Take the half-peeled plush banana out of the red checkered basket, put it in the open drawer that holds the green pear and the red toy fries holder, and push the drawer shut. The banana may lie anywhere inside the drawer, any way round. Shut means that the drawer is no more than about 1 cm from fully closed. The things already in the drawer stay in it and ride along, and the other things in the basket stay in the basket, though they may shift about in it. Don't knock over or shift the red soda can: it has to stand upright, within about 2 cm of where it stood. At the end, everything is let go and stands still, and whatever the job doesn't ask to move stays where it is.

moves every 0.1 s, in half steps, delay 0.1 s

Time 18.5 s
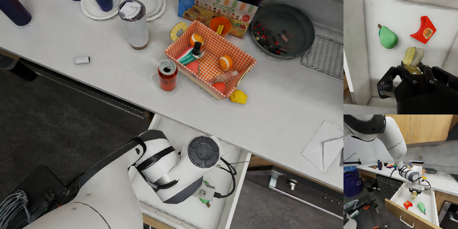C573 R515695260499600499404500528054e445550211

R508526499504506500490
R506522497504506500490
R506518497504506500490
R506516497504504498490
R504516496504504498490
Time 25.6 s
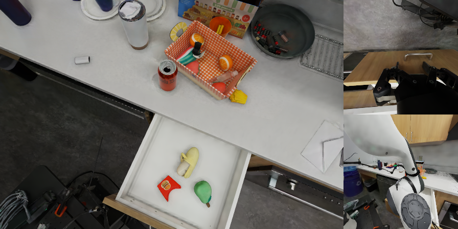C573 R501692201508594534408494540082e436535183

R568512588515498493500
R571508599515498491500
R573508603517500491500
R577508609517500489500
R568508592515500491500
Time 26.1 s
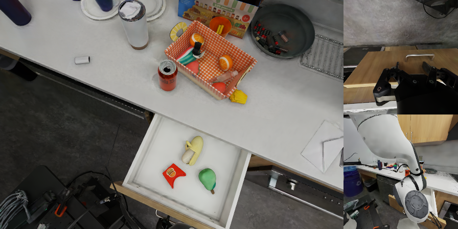C573 R507693214512591541408494540082e441538185

R570508597515498491500
R571508601515500491500
R575508609515500489500
R568508594513500491500
R569506601513500491500
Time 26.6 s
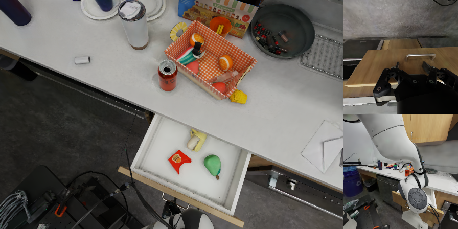C573 R513693227516587547408495540082e446542187

R573506605513500491500
R574508611515500489500
R568508596513500491500
R569506601515500489500
R571506605515500489500
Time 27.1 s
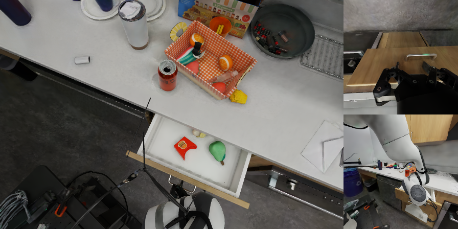C573 R519693241519583552408496540082e450546190

R574508611515500489500
R568508596513500491500
R569506603513500491500
R571506607515500489500
R572508613515500489500
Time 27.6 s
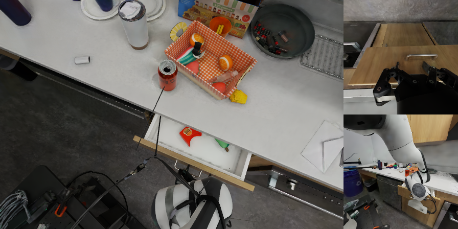C573 R525693255522579558408496539082e454551194

R566508596513500489500
R566506598513500489500
R564506594513502489500
R562506590513502491500
R559508584513502491500
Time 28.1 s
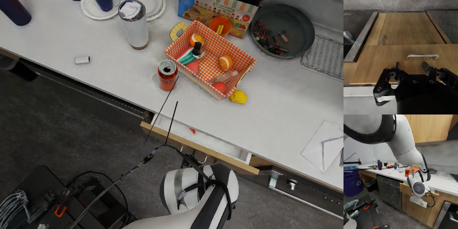C573 R531693268525574563408498540082e457556198

R556506575511500493500
R549508559509500493500
R544508552507500495500
R540508546506502497500
R536508541
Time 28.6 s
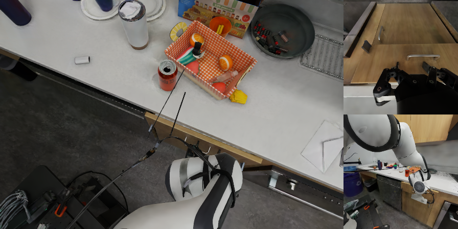C573 R535693277527571565408499539082e459561201

R537508539
R534508541
R533508537
R533508537
R533506539
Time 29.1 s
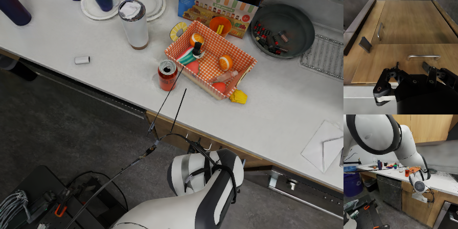C573 R537694280527570566408499539082e460562203

R531506535
R527508531
R526508526
R526506524
R524506522
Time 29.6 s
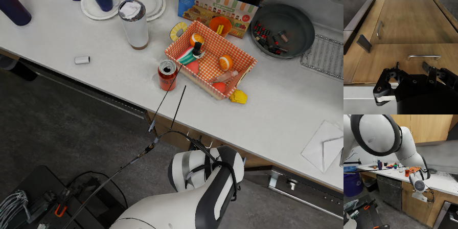C573 R538694282528570566408499539082e460563204

R524508522
R522506520
R520506518
R519506516
R517506514
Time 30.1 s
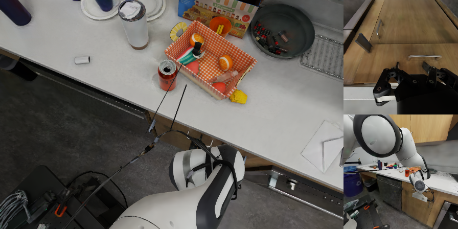C573 R539694283528569566408499540082e461564204

R515504513
R513504509
R509502507
R506502503
R506500505
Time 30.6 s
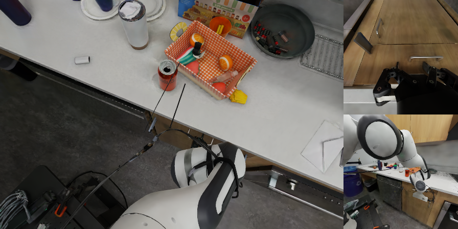C573 R540695284528569566408499540082e461565204

R504498504
R504498504
R497486492
R492476479
R480454452
R468432427
R454414404
R440404388
R440424410
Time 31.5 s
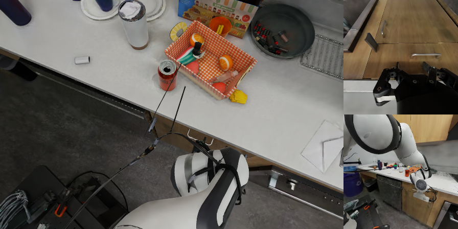C573 R541689278530569565409500541082e459561202

R442448435
R447472459502494504500
R454488472502494504500
R462494477502494502500
R468494477
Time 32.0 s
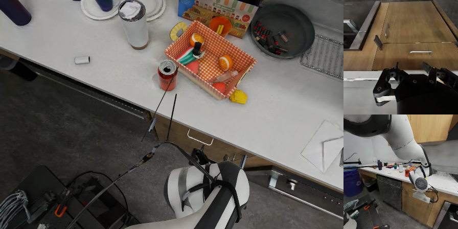C573 R537682271530569566409500541082e454552197

R472492477
R478494480
R483500486
R488504495
R496506500
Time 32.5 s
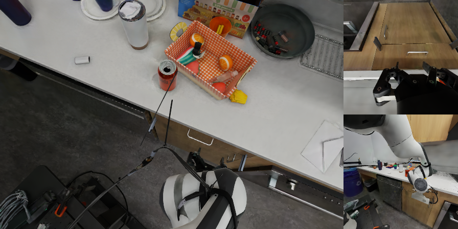C573 R534680268528569567408499540082e452549196

R500506502
R504504504
R506502505
R506502505
R506502505
R506502505
R506502505
R506502505
R506502505
R504504502
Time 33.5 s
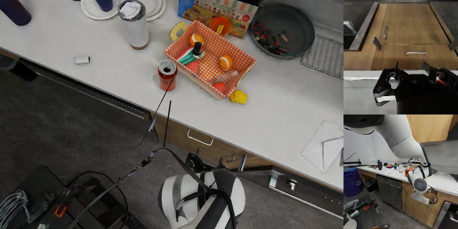C573 R533680268528569567408499539082e452549195

R504504502
R502506502
R502504502
hold
hold
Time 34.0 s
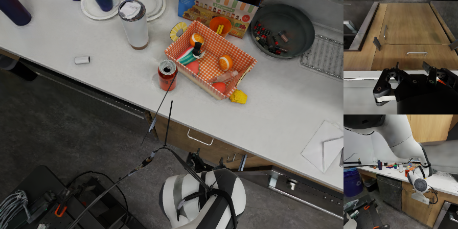C573 R534681268528569567408499539082e452549196

hold
hold
hold
hold
hold
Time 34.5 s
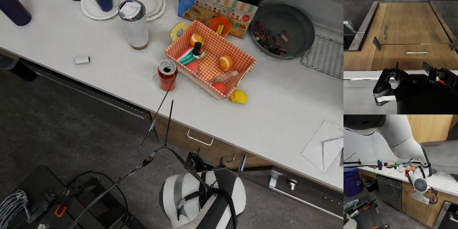C573 R534681268528569567408499539082e452550196

hold
hold
hold
hold
hold
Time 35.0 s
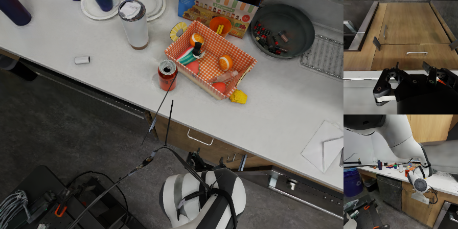C573 R534681268528569567408499539082e452550196

hold
hold
hold
hold
hold
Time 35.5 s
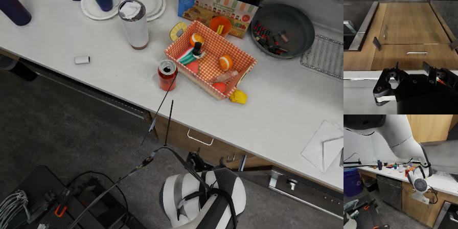C573 R534681268528569567408499539082e452550196

done
